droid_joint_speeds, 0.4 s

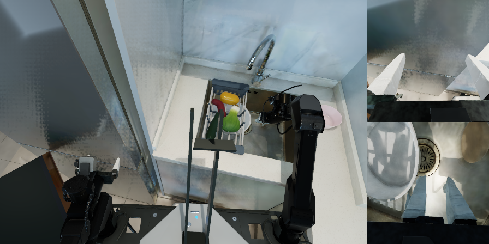R joints -8 128 -84 2 19 2, 489 -350 -99, 37 23 -90, -3 -97 -26, 30. L joints 4 0 -2 0 -2 1, 142 336 148, 93 4 -36, 2 -100 -5, 101. Camera -125 50 866, 52 1 -85, 4 -100 1

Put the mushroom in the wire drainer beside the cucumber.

[-0.26, 0.13, 0.39, -1.04, 0.02, -0.44, 0.70, 0.00, 0.00, 0.00, 0.00, 0.00, 0.00, 0.00]
